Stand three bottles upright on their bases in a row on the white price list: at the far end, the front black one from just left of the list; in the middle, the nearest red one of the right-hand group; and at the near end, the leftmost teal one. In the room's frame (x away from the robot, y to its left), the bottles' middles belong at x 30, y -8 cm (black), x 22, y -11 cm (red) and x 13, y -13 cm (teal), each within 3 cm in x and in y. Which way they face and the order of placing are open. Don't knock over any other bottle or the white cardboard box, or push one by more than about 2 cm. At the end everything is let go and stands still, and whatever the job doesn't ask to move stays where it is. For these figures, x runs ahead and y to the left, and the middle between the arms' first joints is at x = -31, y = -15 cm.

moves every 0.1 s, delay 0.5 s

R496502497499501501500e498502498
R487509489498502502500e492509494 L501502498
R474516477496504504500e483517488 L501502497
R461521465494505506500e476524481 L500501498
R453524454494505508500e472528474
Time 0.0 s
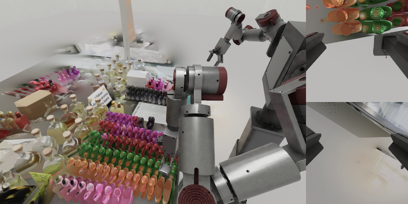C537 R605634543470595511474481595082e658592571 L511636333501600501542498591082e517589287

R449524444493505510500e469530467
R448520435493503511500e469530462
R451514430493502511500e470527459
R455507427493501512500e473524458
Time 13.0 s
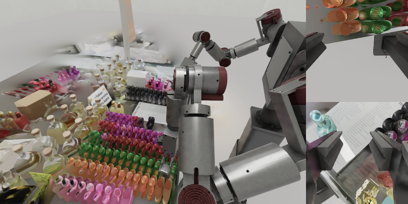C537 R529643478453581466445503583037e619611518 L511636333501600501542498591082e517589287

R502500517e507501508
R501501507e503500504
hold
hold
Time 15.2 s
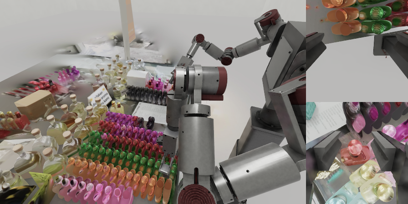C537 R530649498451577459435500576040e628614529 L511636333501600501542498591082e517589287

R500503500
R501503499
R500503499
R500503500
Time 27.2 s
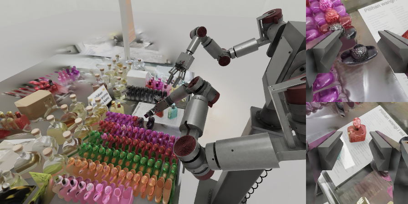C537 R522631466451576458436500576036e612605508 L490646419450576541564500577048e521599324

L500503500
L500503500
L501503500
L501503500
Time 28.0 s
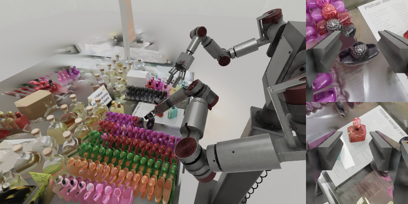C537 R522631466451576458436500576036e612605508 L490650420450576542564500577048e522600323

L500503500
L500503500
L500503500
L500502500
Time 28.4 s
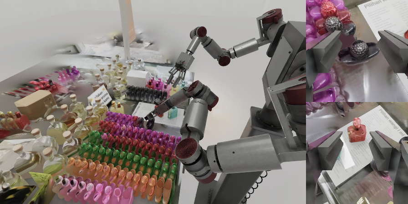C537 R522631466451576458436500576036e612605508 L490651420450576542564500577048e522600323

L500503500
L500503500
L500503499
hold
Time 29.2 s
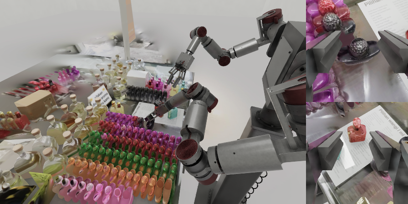C537 R522631466451576458436500576036e612605508 L490653420450576542564500577048e522601322

L500500500500500500460
L500500500500500500465
L500500500500500500477
L500500500500500500477
L500500500500500500477
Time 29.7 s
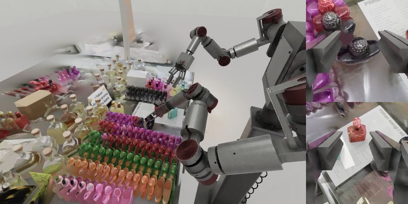C537 R522631466451576458436500576036e612605508 L490653420450576542564500577036e522601322

L500494500
L500488500
L500475501
L500463501
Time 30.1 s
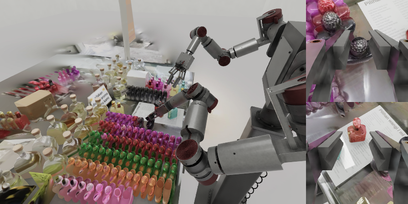C537 R522631466451576458436500576036e612605508 L490653420450576542564500577024e522601322

L499464502
L499471502
L498474514
L495474526
L495474532
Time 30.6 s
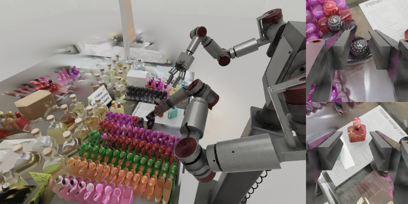C537 R522631466451576458436500576036e612605508 L490645419451577540564500577024e521598324

L495475532
L498484520
L500493508
L500499501
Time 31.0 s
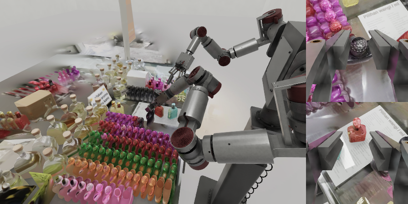C537 R522631466451576458436500576036e612605508 L489635423451577540564500577024e519592331

L501500500
hold
L500503505e501500502
L500512515500502499490e503501506
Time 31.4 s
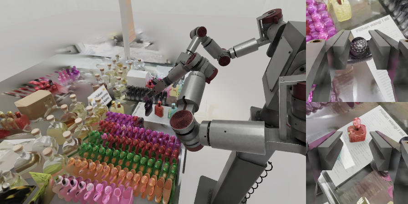C537 R522631466451576458436500576036e612605508 L488628431450576541564500577024e518587339

L499524527499506498490e506503510
L498533535499507498490e509504513
L497536538500507499490e511505515
L495535537501508500490e512505515
L494531532501507501490e511504513
L494524523501505501490e509503512
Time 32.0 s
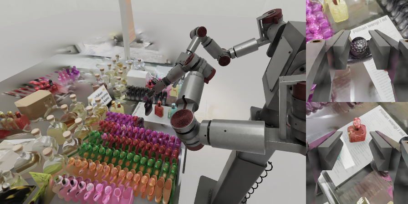C537 R522631466451576458436500576036e612605508 L487632438453577543567500574024e520587341

L497514514501503501490e506502507
L499506506e503501504
L501501502
hold
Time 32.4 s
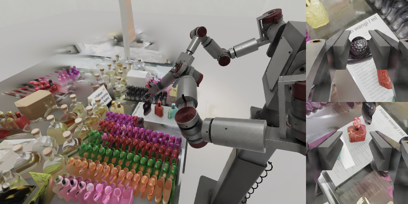C537 R522631466451576458436500576036e612605508 L484647452457577548574500567024e523589346

hold
hold
L500501500
L500503500
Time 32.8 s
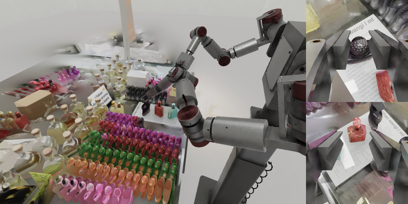C537 R522631466451576458436500576036e612605508 L483650456458576550576500565024e525589348

L500503500
L500503500
L500502500
L501502500
L500503500
L500503500
L500503500
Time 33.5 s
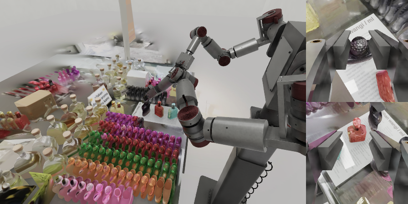C537 R522631466451576458436500576036e612605508 L483651456458576550576500565024e526590348

L500502500
L500502500
L501503500
L500503500
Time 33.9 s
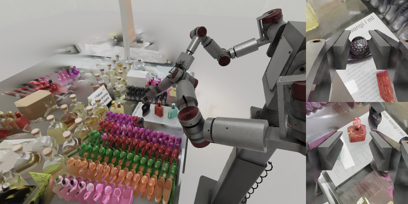C537 R522631466451576458436500576036e612605508 L483652456458576550576500565024e526590348

L500500500
L500500500
hold
hold
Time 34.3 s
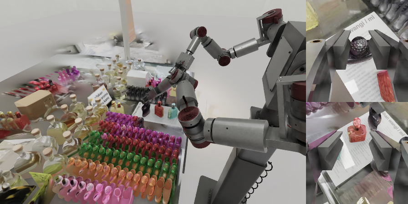C537 R522631466451576458436500576036e612605508 L483653456458576550576500565024e526590348

hold
L500500500500500500520
L500499500500500500520
L501495499500500500518
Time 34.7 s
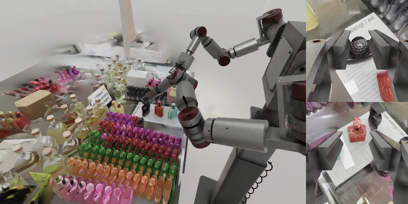C537 R522631466451576458436500576036e612605508 L483653456458576550576500565024e526590348

L501491499
L507479492
L512470485
L512466482
L512466482
L507480490
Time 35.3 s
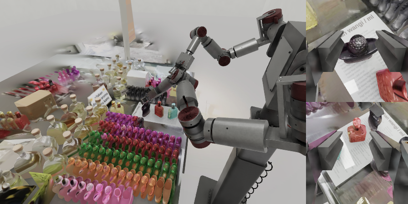C537 R522631466451576458436500576036e612605508 L484653455458576549576500564042e525590347

L501493497
hold
hold
hold
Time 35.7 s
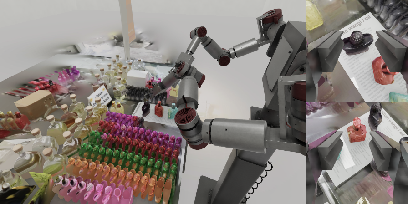C537 R522631466451576458436500576036e612605508 L490640449459576549577500564042e522589344

hold
hold
hold
hold
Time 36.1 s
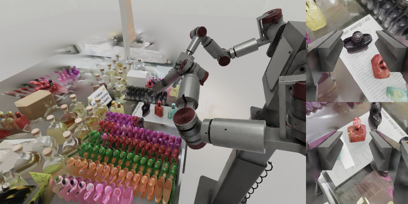C537 R522631466451576458436500576036e612605508 L490638448458576550577500564042e521588343

hold
hold
hold
hold
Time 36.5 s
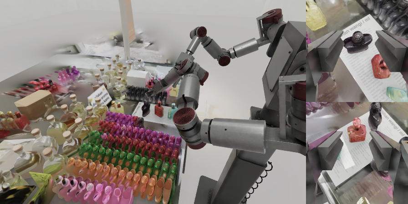C537 R522631466451576458436500576036e612605508 L490638448458576550577500564042e521588343

hold
hold
hold
hold
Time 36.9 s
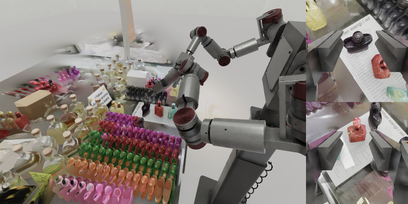C537 R522631466451576458436500576036e612605508 L490638448458576550577500564042e521588343

done
